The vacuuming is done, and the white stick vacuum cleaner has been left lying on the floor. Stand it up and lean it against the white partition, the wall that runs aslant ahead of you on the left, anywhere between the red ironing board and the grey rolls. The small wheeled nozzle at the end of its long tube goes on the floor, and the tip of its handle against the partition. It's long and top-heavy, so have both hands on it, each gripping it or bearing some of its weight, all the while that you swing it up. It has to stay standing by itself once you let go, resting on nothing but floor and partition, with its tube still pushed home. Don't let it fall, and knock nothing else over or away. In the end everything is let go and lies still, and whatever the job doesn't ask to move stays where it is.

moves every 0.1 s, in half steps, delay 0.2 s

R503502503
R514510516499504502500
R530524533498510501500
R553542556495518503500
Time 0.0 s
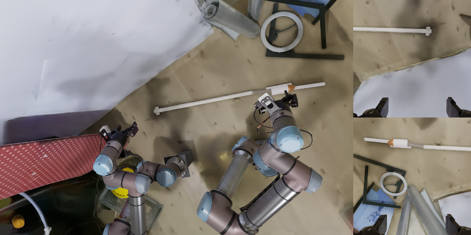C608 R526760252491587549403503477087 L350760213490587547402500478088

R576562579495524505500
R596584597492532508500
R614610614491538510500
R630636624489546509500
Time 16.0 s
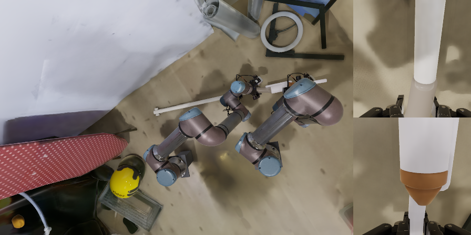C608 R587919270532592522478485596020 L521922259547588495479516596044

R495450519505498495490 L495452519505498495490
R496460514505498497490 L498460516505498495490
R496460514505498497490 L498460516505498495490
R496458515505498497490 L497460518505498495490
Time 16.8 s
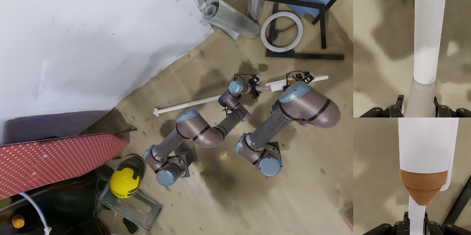C608 R586909274534591526475482595020 L520914262549587499478514596043

R495450519505498495490 L495452519507496496490
R495450519505498495490 L495452519507496496490
R496460515505498497490 L497462518505498495490
R496460515 L497462518505498495490
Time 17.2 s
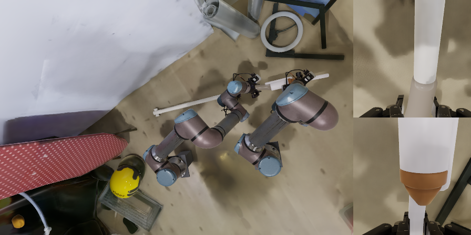C608 R585904277535590528474480595020 L520910263550586502477512596043

R496460515505498497490 L497462518505498495490
R493456517505498497490 L495458519505498495490
R493454519505498495490 L495456519505496495490
R492452521505498495490 L494454521505496495490
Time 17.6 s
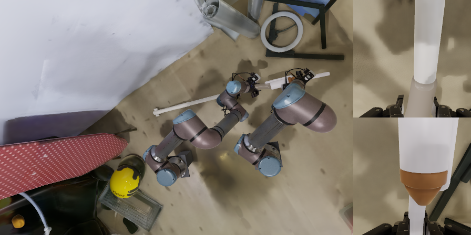C608 R584899278535589530473479594020 L519907265551586503476511597043

R492450521505498495490 L494454521505496495490
R493450519505498495490 L494454521505496495490
R493450519505498495490 L494454521507496496490
R494460515 L495462517505498495490
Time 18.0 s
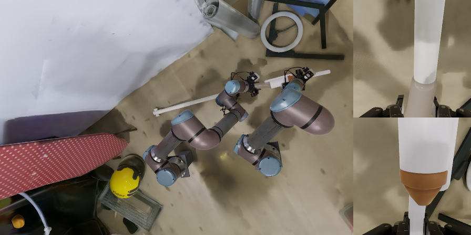C608 R583894281536588532472478593020 L519903267553585505475509596043

R494462515 L495462517505498495490
R494460515505498497490 L493460517505498495490
R491458516505498497490 L493458519505498495490
R491454518505496497490 L493456519505496495490
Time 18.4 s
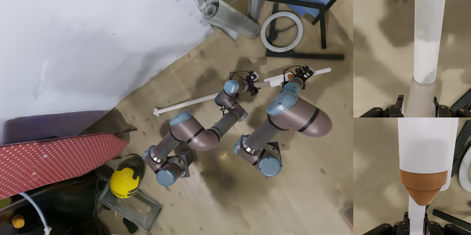C608 R582889283537587533471477593020 L518899268553584507474508596043

R491452518505496497490 L492454521505496495490
R491450518505496497490 L492454521507496496490
R490450520505496495490 L492454521507496496490
R490450520505498495490 L492454521507496496490
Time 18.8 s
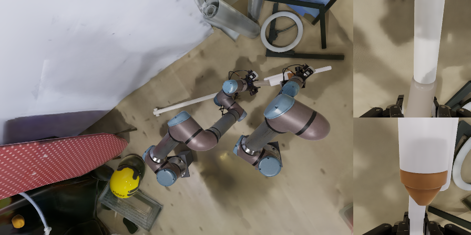C608 R581884285538586536470475592020 L517895270555583509474507596043

R494462515 L493462519505498495490
R494462515 L493462517505498495490
R494460515505498497490 L493462517505498495490
R491456516505498497490 L493458519505496495490
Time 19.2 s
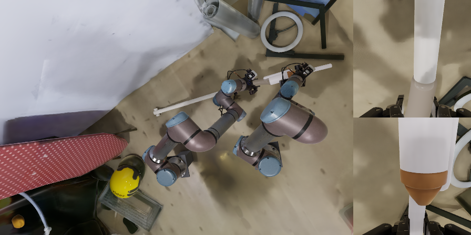C608 R580880287539584537468474591020 L516891271555583511473505596043

R491454518505498495490 L493456519505496495490
R490452520505498495490 L492454521505496495490
R490450520505498495490 L490454520505496495490
R490450520505498495490 L490454520506496493490
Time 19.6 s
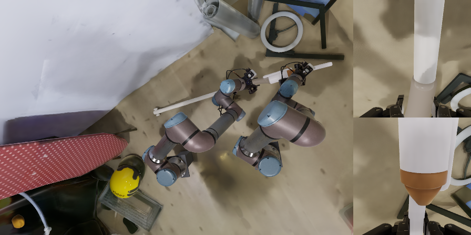C608 R579875289539583539467473590020 L515888273556582513472504596043

R490450520505496495490 L490452520506496493490
R492460514 L493462517505498495490
R492460514 L493460517505498495490
R492460514503498497490 L491460516505498495490
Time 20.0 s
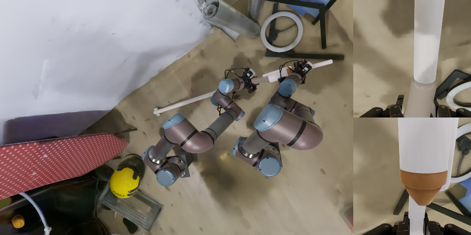C608 R577870291540582541466472590020 L514884275557580515471503596043

R489456516505498497490 L491458518505496495490
R489454518505498497490 L491456518505496495490
R489452518505498495490 L491454518505496495490
R489450518505498495490 L488454520505496495490
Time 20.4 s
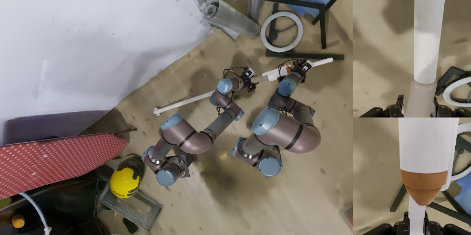C608 R576865293540581543464471589020 L513880276558579517470502595043

R487450517505498495490 L488454520505496495490
R487450517505498495490 L488454520506496493490
R490460514 L491462516505496495490
R493472511 L494470513505498495490
